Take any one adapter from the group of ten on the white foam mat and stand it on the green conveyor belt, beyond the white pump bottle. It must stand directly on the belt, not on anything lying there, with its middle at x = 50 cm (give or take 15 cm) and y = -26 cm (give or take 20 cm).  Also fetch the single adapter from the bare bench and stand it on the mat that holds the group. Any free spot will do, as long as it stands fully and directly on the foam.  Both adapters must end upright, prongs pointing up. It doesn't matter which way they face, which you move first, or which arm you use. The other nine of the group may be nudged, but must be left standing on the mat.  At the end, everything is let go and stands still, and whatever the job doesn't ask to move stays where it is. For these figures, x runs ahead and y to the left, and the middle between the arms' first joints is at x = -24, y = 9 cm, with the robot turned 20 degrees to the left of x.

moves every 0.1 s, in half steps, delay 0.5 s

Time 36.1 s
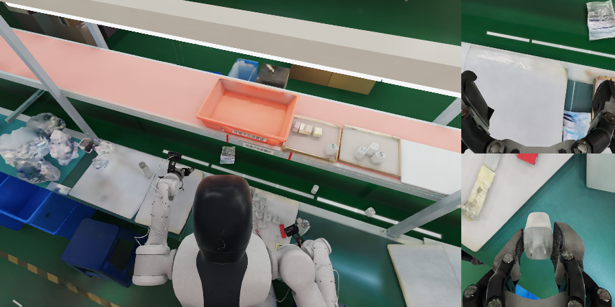C557 R576837321487596526589500545032e580763229 L427798427512558581599499486120e408791304

R440498547500480500490
R443498547500482500490e550518592
R444502546502482499490e549510595
R449508543500480497490
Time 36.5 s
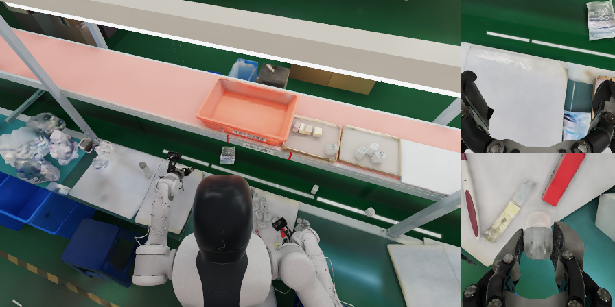C557 R565836330484596524583500555032e589768240 L427798427512558581599499486120e408791304

R465524530502486499490
R482536523503492500490e513502540
R493538507e518490526
R501530502
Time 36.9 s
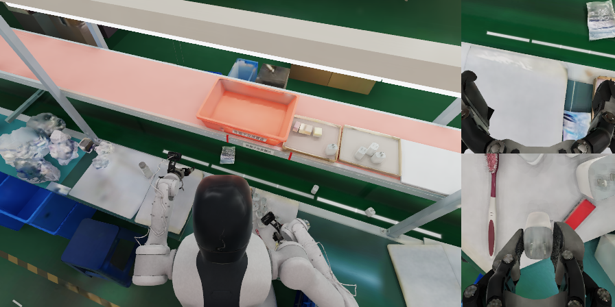C557 R552836338481596521576501565032e597773255 L427798427512558581599499486120e408791304

R503518500499500498519
R503508500500500500519
R501502502500500500516
hold
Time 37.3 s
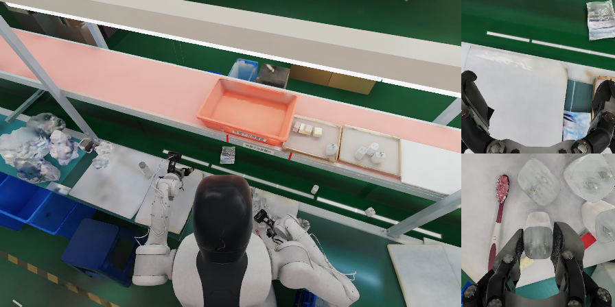C557 R546841343479595521570500571032e601776266 L427798427512558581599499486120e408791304

hold
hold
hold
R500474500
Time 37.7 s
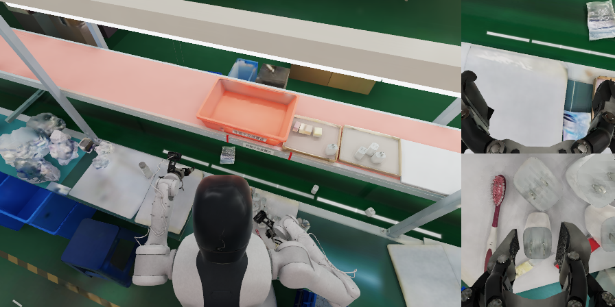C557 R546844344479596521570500571048e602775267 L427798427512558581599499486120e408791304

R500446500499500498500
R501418504500500497507e540462536
R501408504500498497507e548450547
R505440507502496496505
R503478508
hold
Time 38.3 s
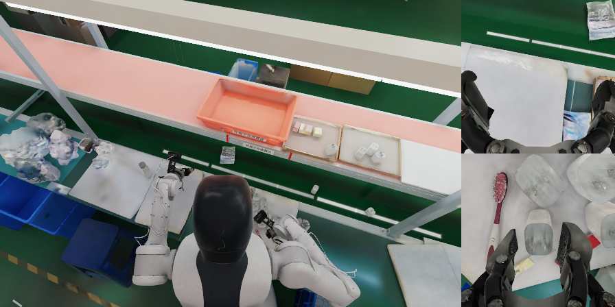C557 R546841343479596519570501571049e603774268 L427798427512558581599499486120e408791304

hold
hold
hold
hold
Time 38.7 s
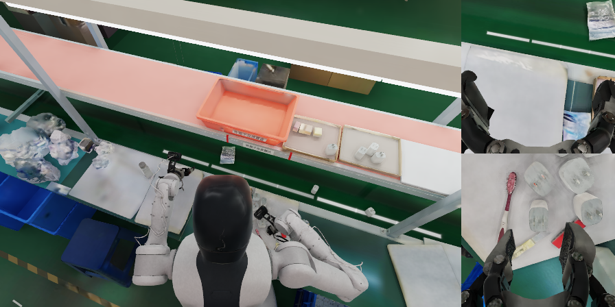C557 R546828343480596519570500572056e608768274 L427798427512558581599499486120e408791304

hold
hold
hold
hold
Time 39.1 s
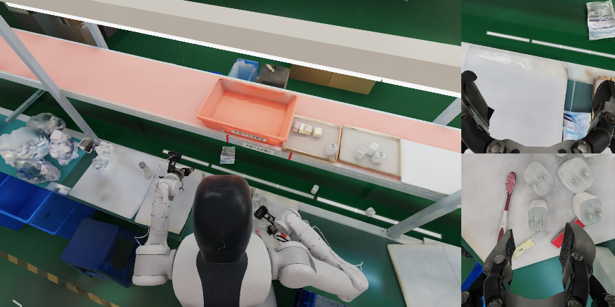C557 R546828344481596519570500572056e608768274 L427798427512558581599499486120e408791304

hold
hold
hold
hold
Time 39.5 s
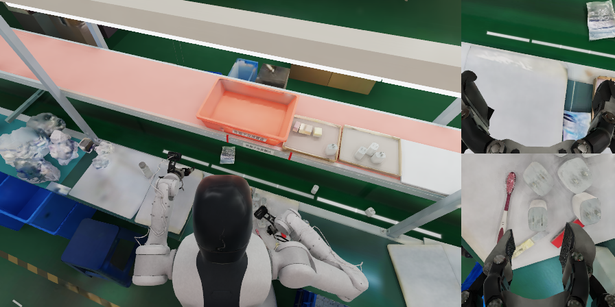C557 R546828344481596519570500572056e609768274 L427798427512558581599499486120e408791304

hold
hold
hold
hold
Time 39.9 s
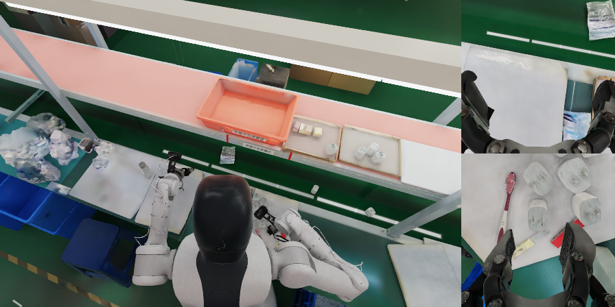C557 R546828344481596519570500572056e609768274 L427798427512558581599499486120e408791304

done
